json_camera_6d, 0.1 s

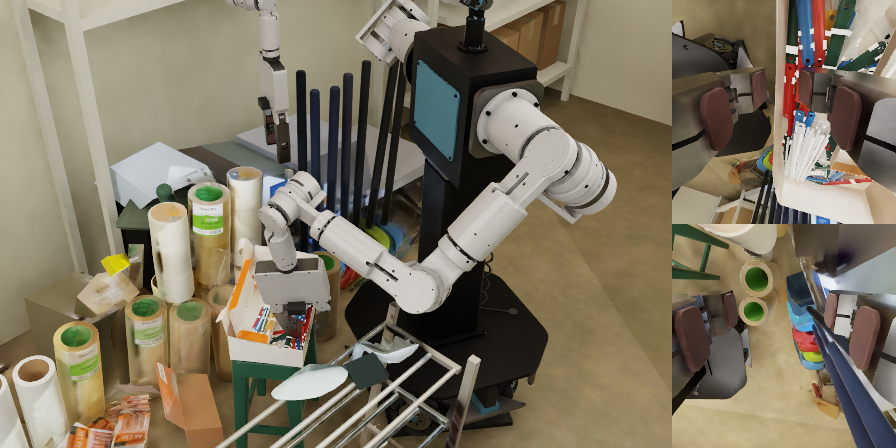R -169 -216 2254, 2 82 57, -32 -54 78, 101. L -68 266 1918, 14 62 77, -99 4 15, 47. Camera 1755, 0 -83 -56
{"right": {"position": [-0.169, -0.216, 2.254], "rotation": [-0.948, 0.196, -0.251, -0.318, -0.538, 0.781], "gripper": 0.101}, "left": {"position": [-0.068, 0.266, 1.918], "rotation": [-0.064, 0.784, -0.617, -0.987, 0.040, 0.153], "gripper": 0.047}}

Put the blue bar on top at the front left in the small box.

{"right": {"position": [-0.169, -0.216, 2.254], "rotation": [-0.948, 0.197, -0.251, -0.318, -0.538, 0.781], "gripper": 0.101}, "left": {"position": [-0.068, 0.266, 1.917], "rotation": [-0.064, 0.786, -0.615, -0.987, 0.040, 0.153], "gripper": 0.046}}
